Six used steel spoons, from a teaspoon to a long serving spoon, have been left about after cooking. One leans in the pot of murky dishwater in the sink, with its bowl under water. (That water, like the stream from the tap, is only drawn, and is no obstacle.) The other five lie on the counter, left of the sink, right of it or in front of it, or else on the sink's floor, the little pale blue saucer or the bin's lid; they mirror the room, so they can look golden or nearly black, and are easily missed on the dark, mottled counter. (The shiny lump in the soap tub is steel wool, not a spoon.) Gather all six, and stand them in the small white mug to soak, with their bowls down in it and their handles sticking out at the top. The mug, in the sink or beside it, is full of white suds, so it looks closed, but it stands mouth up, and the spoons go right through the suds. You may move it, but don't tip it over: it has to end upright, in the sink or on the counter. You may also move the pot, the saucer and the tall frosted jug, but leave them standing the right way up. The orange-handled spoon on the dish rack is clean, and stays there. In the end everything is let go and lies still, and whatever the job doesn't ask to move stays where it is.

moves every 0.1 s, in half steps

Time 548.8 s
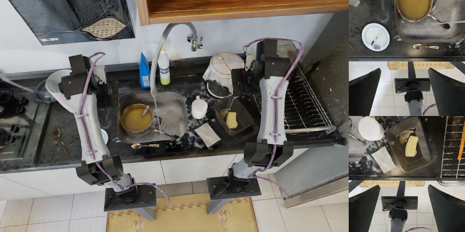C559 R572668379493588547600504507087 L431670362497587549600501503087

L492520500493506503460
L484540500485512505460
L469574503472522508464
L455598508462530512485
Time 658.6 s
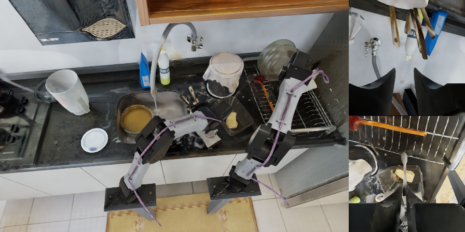C559 R604684381528589535527528408007 L521700401472553580410514459033

L515480460
L522460439
L534436423508500492500
L528398430515500481500
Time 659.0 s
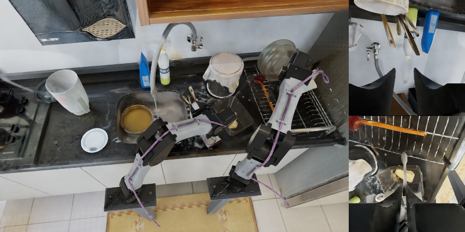C559 R604684381528589535527528408007 L521701393468555577409504459033

L513370443521498472500
L478328469524496464500
L454300488528494459500
R474506505496498507494 L438300501527496461500
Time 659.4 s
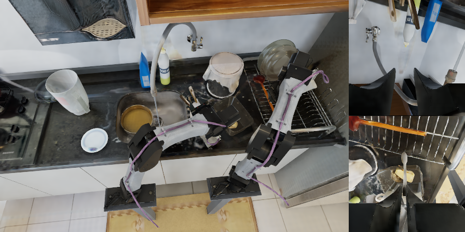C559 R604684381528589535527528408007 L519680387475553581410518460033

R449510509495496515494 L430312511526496467500
R405516520489494530494 L431342517522498476500
R374518533488492542494 L439362515519500480500
R351514544487492550494 L453388508514504483500
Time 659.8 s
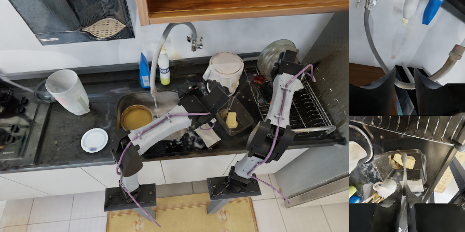C559 R593687381517595528528523407007 L509660390478547585414532460033

R338510546486496554494 L465404502512506484500
R331506548485498556494 L480430498507506487500
R328504545484498560494 L491450494504504491500
R330504544483500560494 L497462493504504491500
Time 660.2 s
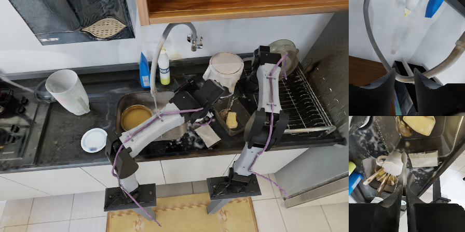C559 R564691389487598517528520406007 L505652391480546587415536462033

R329504540479500559494 L497468493504504491500
R349516534480500553494 L497468493504502491500
R369528528481500547494 L495468493504502491500
R423538515489502532494 L495470493504502491500
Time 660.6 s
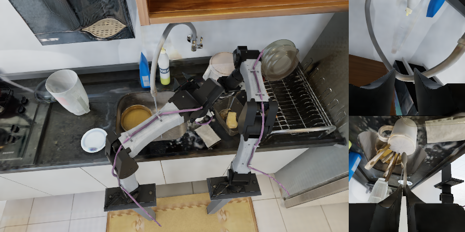C559 R542695395464593508526518405007 L505650391481545587415537463033

R464550504492504519494 L495480495503502495500
R485538493490504510494 L497488495
R490516490492502506494 L498496498
R491502494497502505494
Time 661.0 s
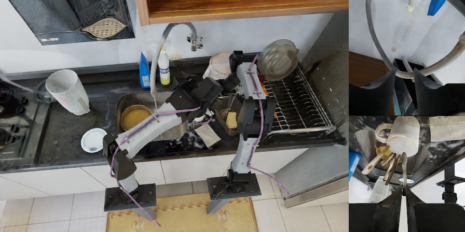C559 R540700395460592506524516404007 L504648390483545588416539463033

R491502494
R491502496
R491500496
R493500496
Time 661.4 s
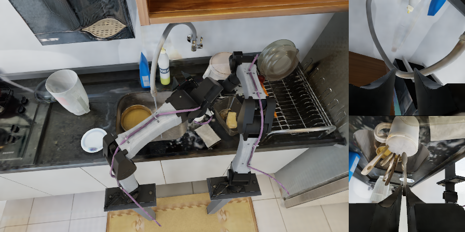C559 R540700394460591505523516404007 L504648390483545588416539463033

R495498497
hold
hold
hold
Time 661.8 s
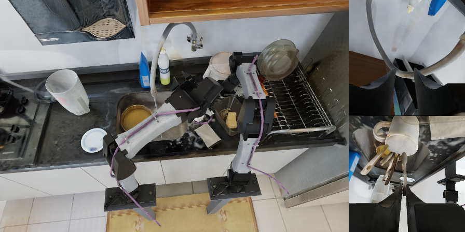C559 R539700394458591505523515404007 L504648390483545588416540464033

hold
R502516498
R503534497
R501554494
R502562492
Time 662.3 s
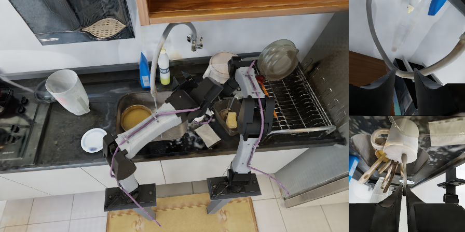C559 R539707394458591505523516404007 L504648390483545588416540464033

R501558494
R501550494
R503540497
R503536497
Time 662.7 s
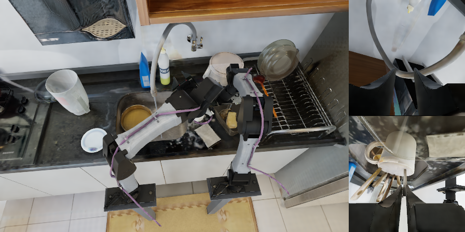C559 R539717394458591505523516404007 L504648390483545588416539464033

R503522497
R503512497
R502506500
R502504500
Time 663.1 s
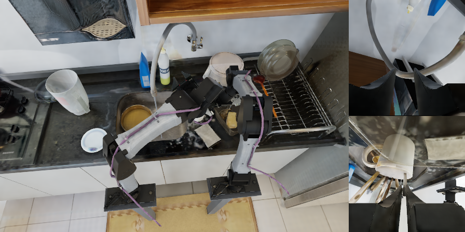C559 R539719393458591505523516404007 L504648390483545588416539464033

R502504500500498500524
R502504500500498500524
R502504500500498500518
R502504500
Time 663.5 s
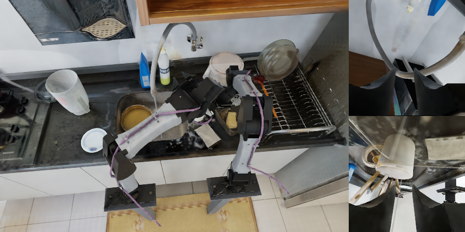C559 R539719393458591505523516404030 L504648390483545588416539464033

R502504500
R502504500
R502504500
R502504500
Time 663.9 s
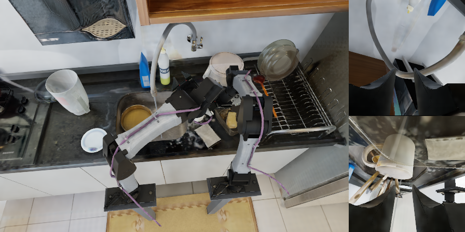C559 R539719393458591505524516404030 L504648390483545588416539464033

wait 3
R504482499
R507460497
R515426497
R522396503506500499500
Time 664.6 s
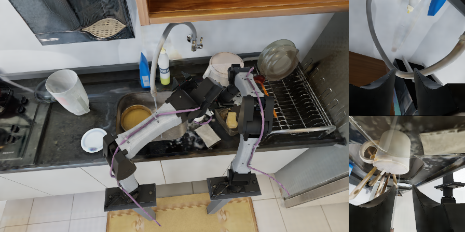C559 R541713391458591501523511403030 L504648390483545588416539464033

R534392502511500498500
R545398500515500499500
R563424492513498499540
R576442488515496499540
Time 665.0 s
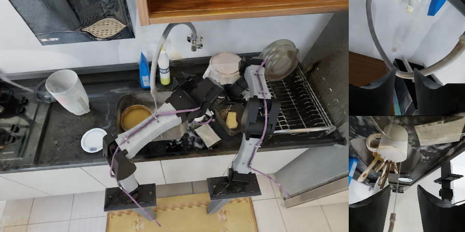C559 R550702390458591501521511403058 L504648390483545588416539464033

R570460489515496499539
R556468488513494499519
R528472492511492498510
R511474498511492496500
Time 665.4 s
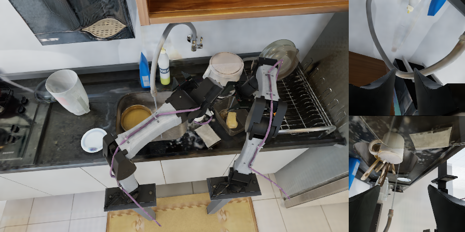C559 R559701389457590503521513403087 L504648390483545588416539464033

R500478500509494498500
R500480500507498497500
R500480500507498497500
R500480500507498497500
